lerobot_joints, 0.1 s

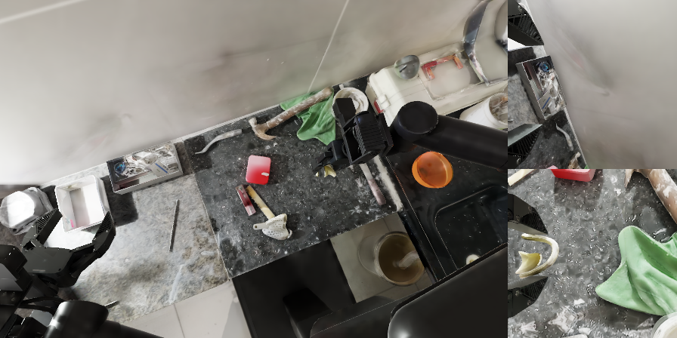R joints -35 -50 62 -102 -137 32 -67, 319 -158 64, -6 16 -99, -21 -97 -14, 60. L joints 3 7 47 -129 -30 46 -91, 380 436 283, 76 -33 -57, -39 -92 0, 103. Camera 216 131 894, 20 -10 -97, -34 -94 2
{"right_j1.pos": -35.0, "right_j2.pos": -50.3, "right_j3.pos": 61.7, "right_j4.pos": -101.5, "right_j5.pos": -137.0, "right_j6.pos": 32.3, "right_j7.pos": -67.1, "right_grip.pos": 58, "left_j1.pos": 3.1, "left_j2.pos": 7.1, "left_j3.pos": 47.0, "left_j4.pos": -128.9, "left_j5.pos": -30.1, "left_j6.pos": 45.8, "left_j7.pos": -91.0, "left_grip.pos": 100}

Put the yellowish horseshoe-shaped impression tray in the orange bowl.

{"right_j1.pos": -24.7, "right_j2.pos": -61.3, "right_j3.pos": 51.4, "right_j4.pos": -109.9, "right_j5.pos": -134.1, "right_j6.pos": 34.1, "right_j7.pos": -67.0, "right_grip.pos": 18, "left_j1.pos": 3.1, "left_j2.pos": 7.1, "left_j3.pos": 47.0, "left_j4.pos": -128.9, "left_j5.pos": -30.1, "left_j6.pos": 45.8, "left_j7.pos": -91.0, "left_grip.pos": 100}
